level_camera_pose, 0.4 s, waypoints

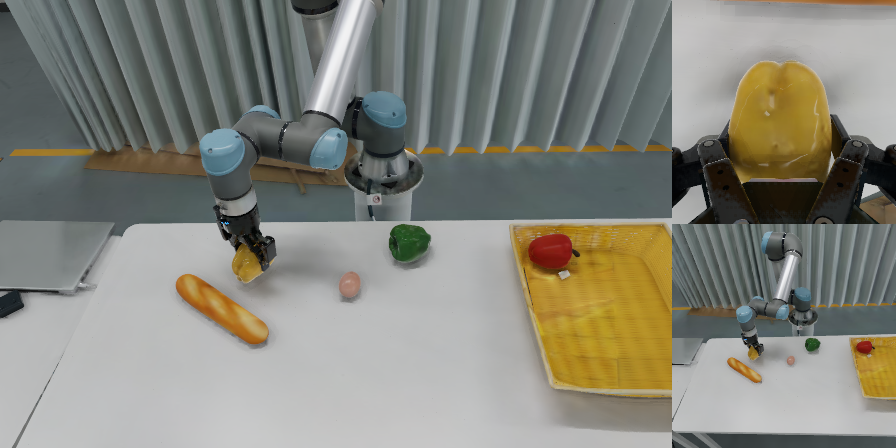R -228 771 677, 0 100 0, -81 -1 59, 70. Camera 824, -4 70 71, 100 6 0
R443693419500600500419499559070

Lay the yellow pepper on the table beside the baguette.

R443696419500600500419499559030
